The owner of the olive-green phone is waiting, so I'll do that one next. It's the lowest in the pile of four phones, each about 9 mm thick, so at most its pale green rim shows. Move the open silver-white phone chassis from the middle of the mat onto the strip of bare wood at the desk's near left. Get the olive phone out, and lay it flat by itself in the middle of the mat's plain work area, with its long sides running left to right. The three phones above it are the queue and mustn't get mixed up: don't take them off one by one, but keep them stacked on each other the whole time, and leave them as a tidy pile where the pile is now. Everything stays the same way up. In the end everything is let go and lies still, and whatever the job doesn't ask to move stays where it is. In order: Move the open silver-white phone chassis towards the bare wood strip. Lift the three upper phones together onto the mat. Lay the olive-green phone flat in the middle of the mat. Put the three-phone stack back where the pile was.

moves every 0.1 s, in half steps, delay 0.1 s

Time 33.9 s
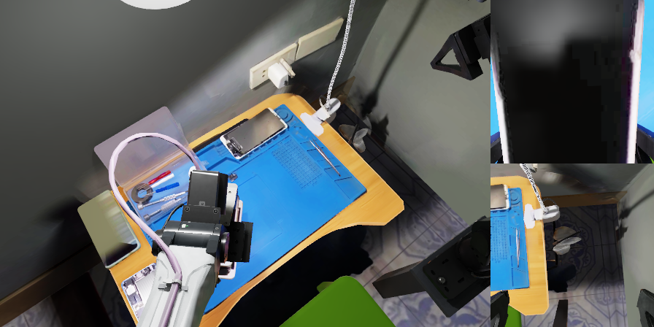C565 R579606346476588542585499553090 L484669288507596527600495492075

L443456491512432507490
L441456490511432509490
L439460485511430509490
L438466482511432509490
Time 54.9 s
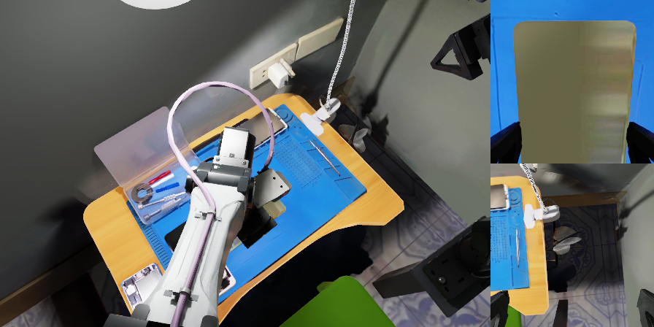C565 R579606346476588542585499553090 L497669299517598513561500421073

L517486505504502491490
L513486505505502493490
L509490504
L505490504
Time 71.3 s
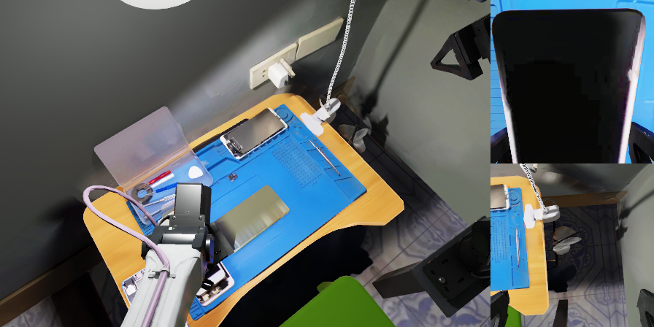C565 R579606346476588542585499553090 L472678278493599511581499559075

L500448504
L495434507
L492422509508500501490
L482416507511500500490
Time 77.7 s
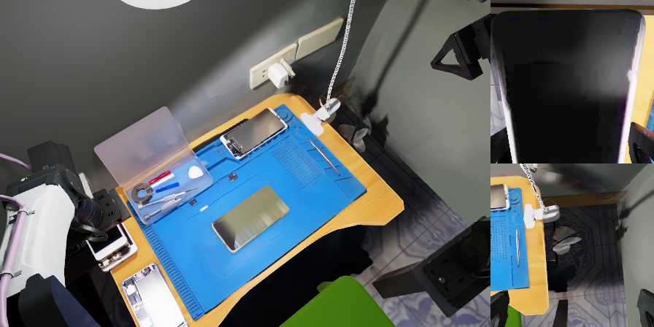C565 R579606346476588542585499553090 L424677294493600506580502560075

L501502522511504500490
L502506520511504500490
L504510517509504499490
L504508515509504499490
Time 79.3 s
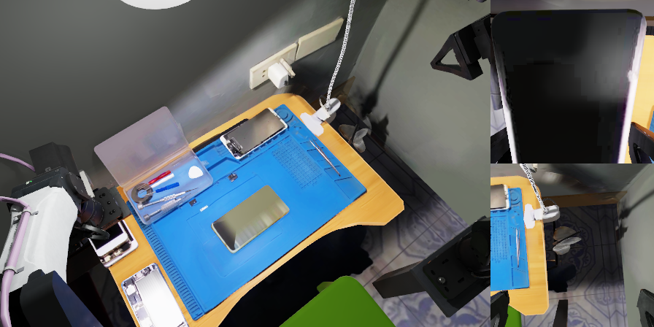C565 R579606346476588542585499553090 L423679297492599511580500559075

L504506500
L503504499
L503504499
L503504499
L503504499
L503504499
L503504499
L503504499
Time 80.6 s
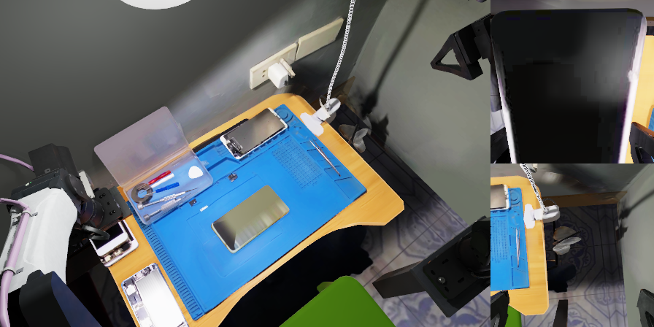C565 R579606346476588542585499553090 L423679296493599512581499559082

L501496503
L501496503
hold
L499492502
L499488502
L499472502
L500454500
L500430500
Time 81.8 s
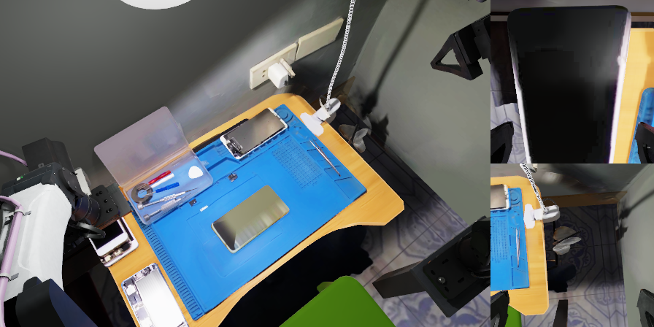C565 R579606346476588542585499553090 L424673295494599510581499558087

L530390439
L538408427
L538424425
L530442441
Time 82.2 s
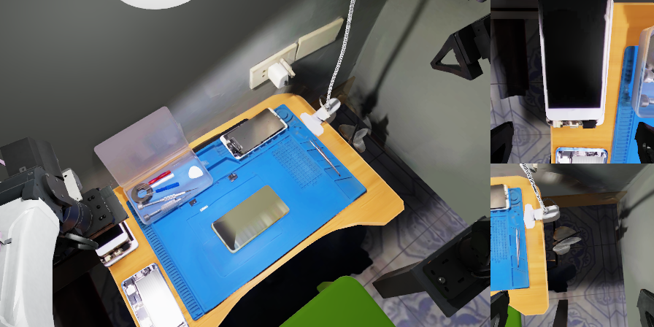C565 R579606346476588542585499553090 L428659288493599512581499558087

L521454457
L513466475
L507474483
L505476489
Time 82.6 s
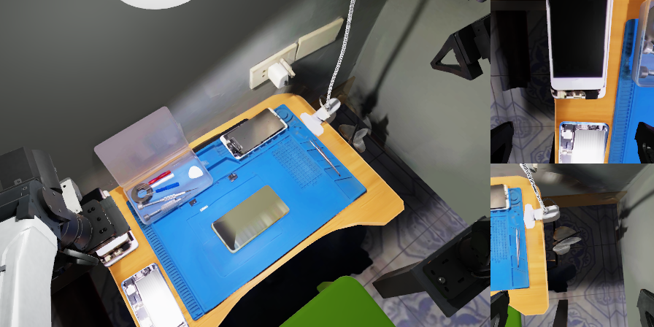C565 R579606346476588542585499553090 L430655282493599511581499558087

L504474491
L504474491
L504474491
L503474493
L503474493
L503474493
L503474493
L503474493
L503474493
L503474493
L502476494
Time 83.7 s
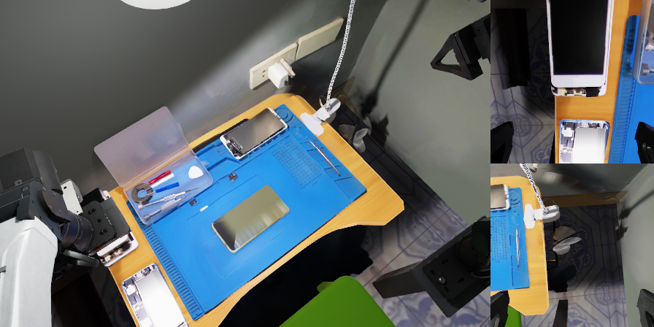C565 R579606346476588542585499553090 L431655281493599511581499558087

L502482496
L500490500
L499496502
L498496504
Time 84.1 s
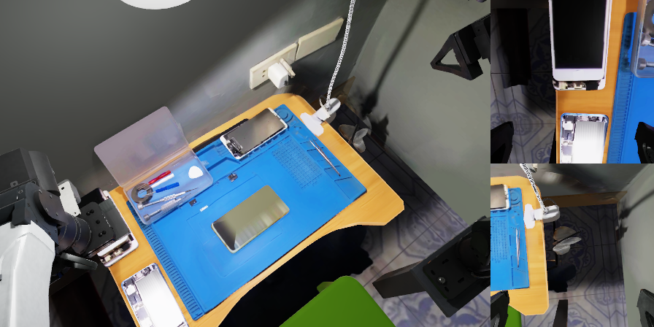C565 R579606346476588542585499553090 L431653280493599511581499558087

L498496506
L498496506
L498496506
L498496506
L498496506
L498496506
L498496506
L498496506
L498496506
L498496506
L498496506
L498496506
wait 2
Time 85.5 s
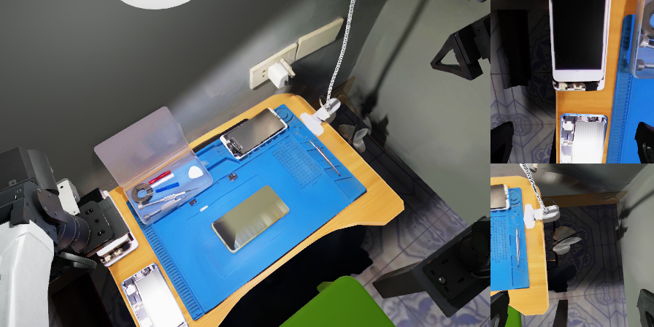C565 R579606346476588542585499553090 L431652281493599512581499558087

hold
hold
hold
hold
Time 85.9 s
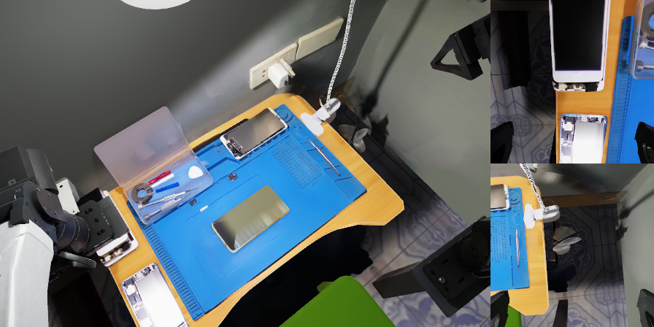C565 R579606346476588542585499553090 L431652281493599512581499558087

done
